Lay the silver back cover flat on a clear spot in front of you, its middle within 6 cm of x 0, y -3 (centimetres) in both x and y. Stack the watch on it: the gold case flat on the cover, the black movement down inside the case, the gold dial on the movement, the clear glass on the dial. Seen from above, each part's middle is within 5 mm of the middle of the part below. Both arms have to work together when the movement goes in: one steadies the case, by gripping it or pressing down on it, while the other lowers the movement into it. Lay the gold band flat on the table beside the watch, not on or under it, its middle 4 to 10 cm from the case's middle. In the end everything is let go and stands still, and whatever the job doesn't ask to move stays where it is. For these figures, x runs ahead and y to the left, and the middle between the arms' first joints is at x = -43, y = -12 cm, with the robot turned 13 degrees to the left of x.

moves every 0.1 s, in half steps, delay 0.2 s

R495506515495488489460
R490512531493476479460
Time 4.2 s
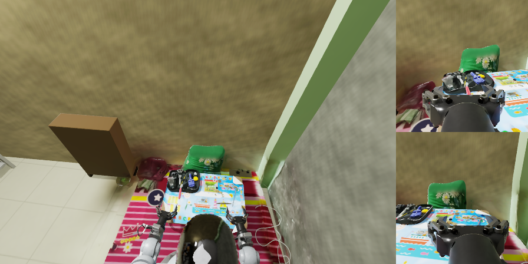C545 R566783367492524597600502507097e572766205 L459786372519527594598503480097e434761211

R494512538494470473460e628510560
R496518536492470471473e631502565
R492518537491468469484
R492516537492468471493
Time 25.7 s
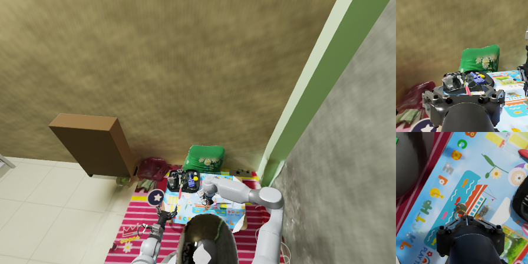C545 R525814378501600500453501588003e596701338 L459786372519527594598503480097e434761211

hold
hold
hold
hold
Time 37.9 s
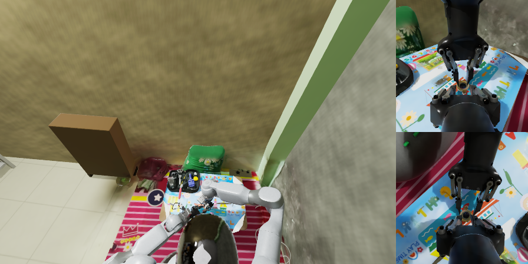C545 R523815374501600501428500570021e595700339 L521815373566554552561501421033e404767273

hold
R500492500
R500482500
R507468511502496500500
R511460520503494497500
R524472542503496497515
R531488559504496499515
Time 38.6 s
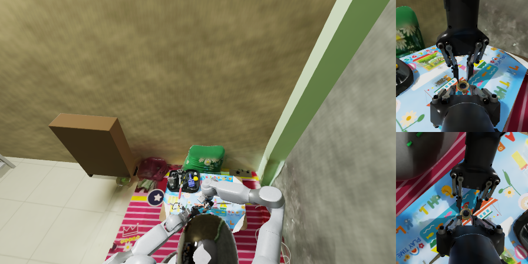C545 R524811375502600501426501568021e596698339 L521815373566554552561501421033e404767273

R542496569503498497510
R531496546
R528498545504500499500
R533498554504496499500
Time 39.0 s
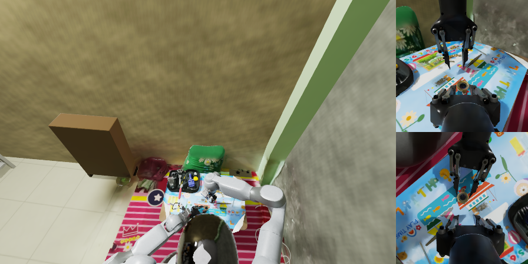C545 R530809386503600503425500566035e596696338 L521815373566554552561501421033e404767273

R543498566
R528498543
R526500543503500497500
R530500553503496497500
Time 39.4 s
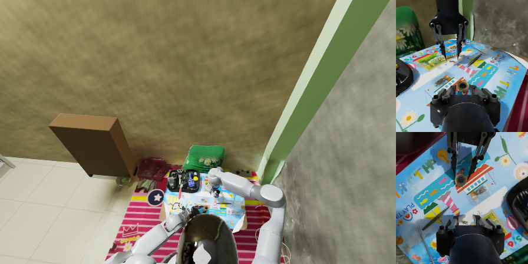C545 R537809396504600505424500565035e595696339 L521815373566554552561501421033e404767273

R539500565503496497500
R528500543
R526500541
R530500553502498500500
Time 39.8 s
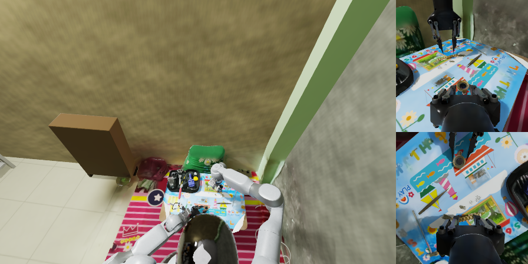C545 R543809406506600507422500562035e593697339 L521815373566554552561501421033e404767273

R541498567503498497500
R528498543
R524500544502500498500
R531502555502496500500e481526506
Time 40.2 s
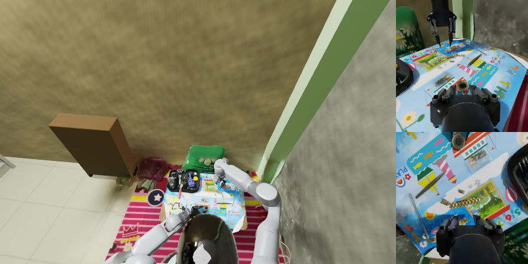C545 R549809415507599508421500561035e590699341 L521815373566554552561501421033e404767273

R538500561504498499500e479528505
R524498542
R516500535504500499500
R516506533
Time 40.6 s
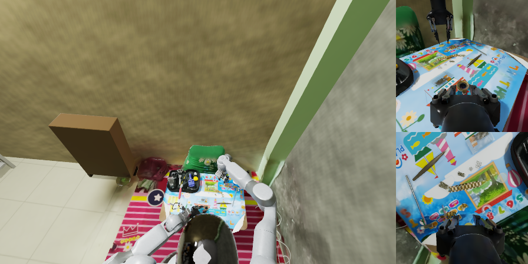C545 R555809425507599509419500559035e587703342 L521815373566554552561501421033e404767273

R517510529
R516508525502500500500
R511506520
R509504514
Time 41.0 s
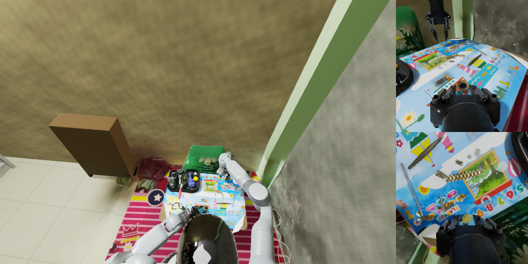C545 R558811431508599511419500558035e582705343 L521815373566554552561501421033e404767273

R507504513500498498500
R507504515
R507504515e488520501
R509504512e492518500
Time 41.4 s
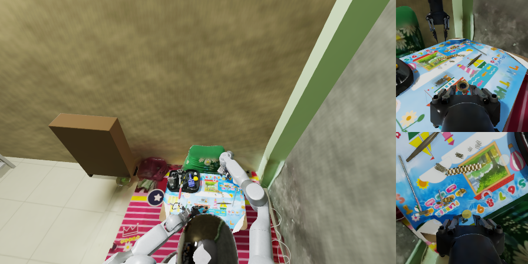C545 R559812433508599511418501557035e579707343 L521815373566554552561501421033e404767273

R499502506
R497498505
hold
hold
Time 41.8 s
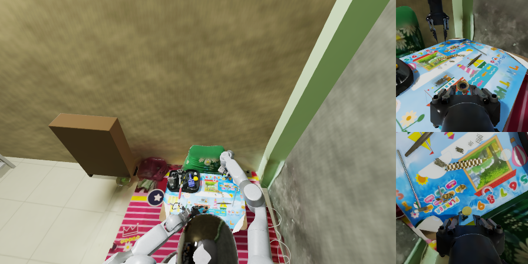C545 R561812435509599511418501558035e577710343 L521815373566554552561501421033e404767273

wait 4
R499508496
R497514495
R499518494
R502516498
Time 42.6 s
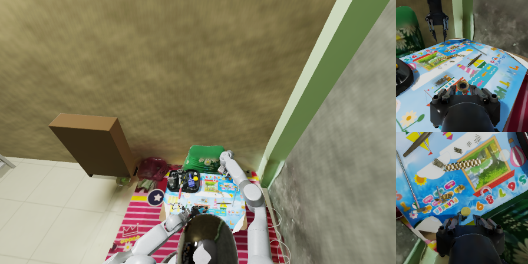C545 R560813435508599511418500558035e577710343 L521815373566554552561501421033e404767273

R502512500
R502508500e506506499
Re508504498
hold
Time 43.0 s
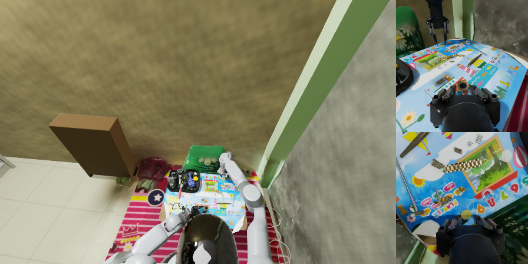C545 R560816435509599511418500557035e576712343 L521815373566554552561501421033e404767273

R500502498500500500482
R502502498500500500482
R503502497500500500488
R504502499500500500495
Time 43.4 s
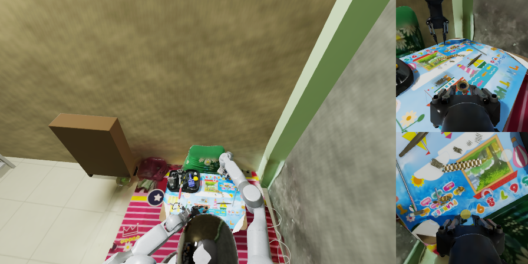C545 R559816435508599511418500557023e576712343 L521815373566554552561501421033e404767273

R504502499500500500495
R504502499500500500495
R504494499500500500505
R502486500
R497468495
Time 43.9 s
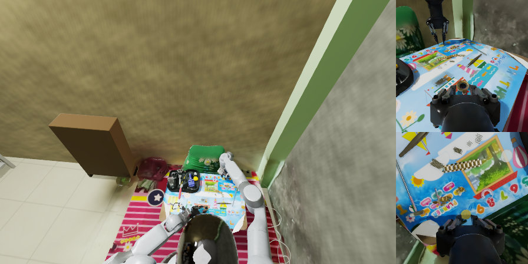C545 R560816434508599511418500557023e578711343 L521815373566554552561501421033e404767273

R488452492
R475464471502496502500
R464484449
R457496436
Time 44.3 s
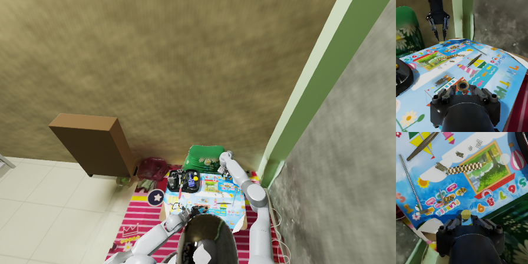C545 R559809432509599512418500558023e583708342 L521815373566554552561501421033e404767273

R457496436
R457494436
R457496438498496500500
R457494438e526498490
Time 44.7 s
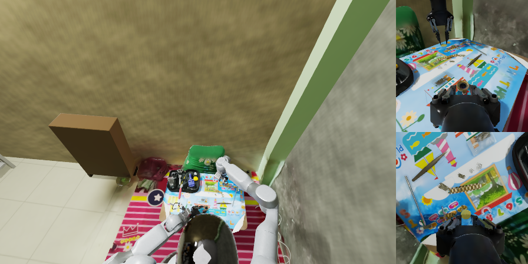C545 R551810419509599512418500557023e592704340 L521815373566554552561501421033e404767273

R457496438e525498490
R456496438500496502500
R457496436
R457494438
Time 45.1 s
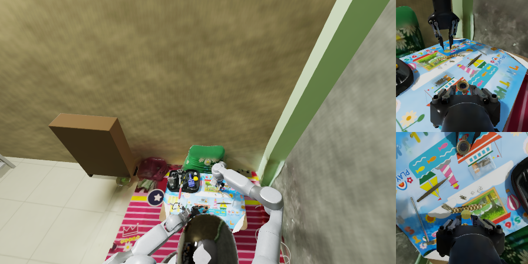C545 R543810406508599511417501556023e596704338 L521815373566554552561501421033e404767273

R459496437
R459496437500496502500
R460496439
R465496444e495478503
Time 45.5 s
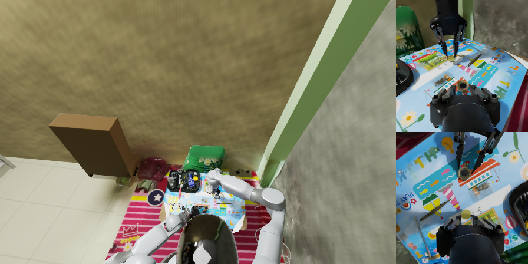C545 R535810394508599512417500555023e598703337 L521815373566554552561501421033e404767273

R475496462500496500500e491474506
R479500472
R479506472
R477506470
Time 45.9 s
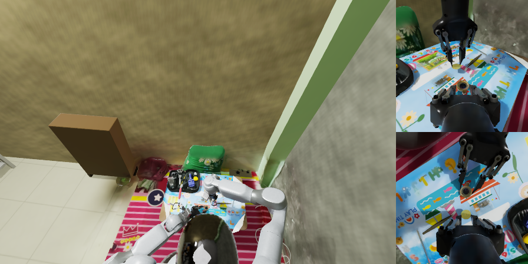C545 R531810385508599512416500554023e598701337 L521815373566554552561501421033e404767273

R480506476
R484504481
R486502485e489484505
R487502487e489482507
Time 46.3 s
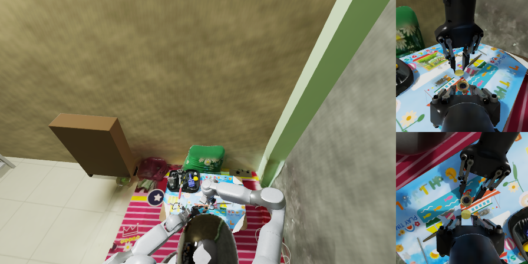C545 R528811380508599512416500554023e597701338 L521815373566554552561501421033e404767273

R490500490
R489502486
R489500488
R492500492
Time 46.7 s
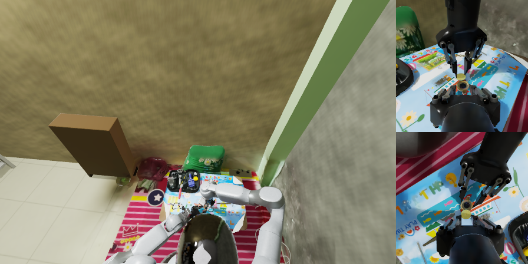C545 R526812378508599512416500554023e596699339 L521815373566554552561501421033e404767273

R493500497
R494500499
R496498499
R496498501
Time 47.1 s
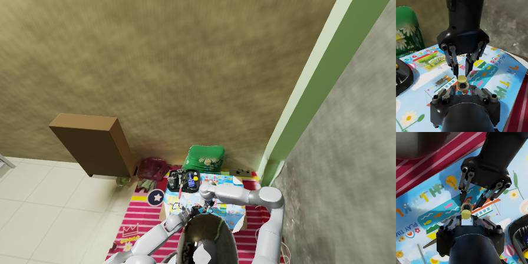C545 R525812377508599512416500554023e595699339 L521815373566554552561501421033e404767273

R496498501
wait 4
R497500497500498500500
R494502491
R493504489
R493504489
R494508491
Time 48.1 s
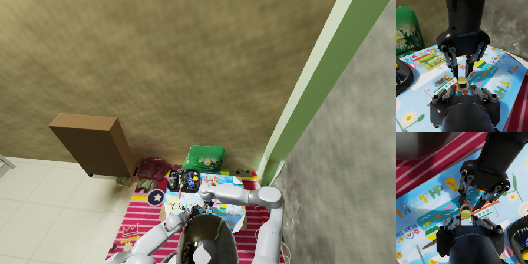C545 R524812376507599512415500553023e595699339 L521815373566554552561501421033e404767273

R494510491
R497510495
R500508498
R502504500e495494503
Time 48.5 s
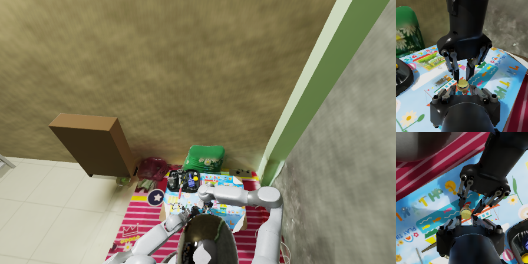C545 R523813374507599512415500553023e594700339 L521815373566554552561501421033e404767273

Re495492503
R502502502502500498514
R500502500502500500506
hold
